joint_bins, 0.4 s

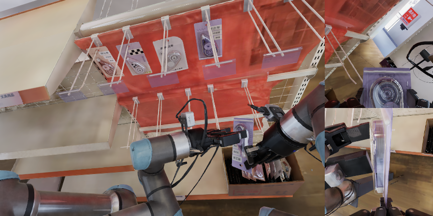R joints 71 -131 117 -59 -64 149, 202 -105 886, -11 50 -86, 11 -85 -51, 3. L joints 24 -111 142 -189 -94 134, 292 -85 918, 30 -88 -38, -55 -48 68, 69. Camera -1 -4 1478, 59 21 -78, 1 -97 -26

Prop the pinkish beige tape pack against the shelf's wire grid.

128 128 128 128 128 128 1 128 130 128 124 128 128 87
